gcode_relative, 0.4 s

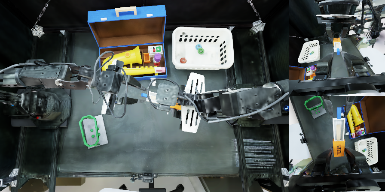R -37 -87 319, 18 39 -90, 97 -20 11, 35. L -18 10 350, -15 -90 -42, -98 19 -7, 25. Camera -136 -5 860, 22 2 -98, -1 -100 -2

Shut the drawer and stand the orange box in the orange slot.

T1 G91 G1 X0.0 Y0.0 Z0.0 A0.0 B0.0 C0.0 S0.0
T2 G91 G1 X0.5 Y-0.2 Z-0.2 A0.0 B0.0 C0.0 S23.9
